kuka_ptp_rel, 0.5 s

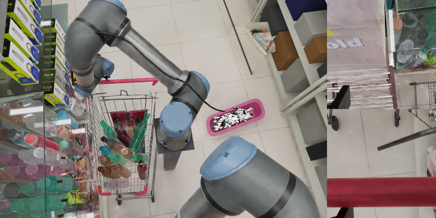R joints -126 -149 -105 -16 89 -123, 377 -705 -243, -2 -2 -100, 100 -7 -1, 87. L joints -46 -53 -110 -85 71 41, 371 303 436, 48 0 -88, -3 -100 -2, 88. Camera 78 -1 1015, -5 -35 -94, -99 13 0

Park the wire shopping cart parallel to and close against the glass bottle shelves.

R: PTP_REL {A1 2.54, A2 0.26, A3 -0.54, A4 -0.29, A5 0.58, A6 0.46}
R: GRIP(87.5)
